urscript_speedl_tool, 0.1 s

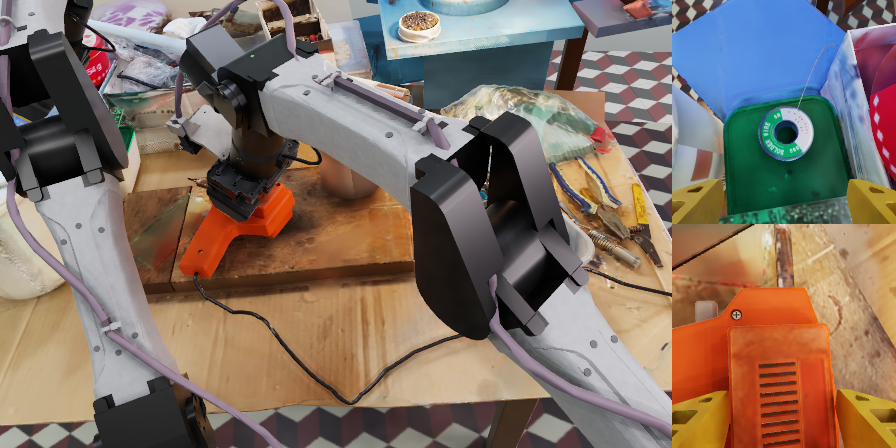R -173 472 475, -34 88 33, 52 -12 85, 53. L -476 393 614, -66 75 7, 11 1 99, 61. Camera 573, -9 76 64, 99 12 0

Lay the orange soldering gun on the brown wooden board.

speedl(in_tool([-0.026, 0.001, 0.028, 0.02, -0.07, 0.00]), a=5) # right
rq_move(146) # right
speedl(in_tool([0.000, 0.000, 0.000, 0.00, 0.00, 0.00]), a=5) # left
rq_move(90) # left
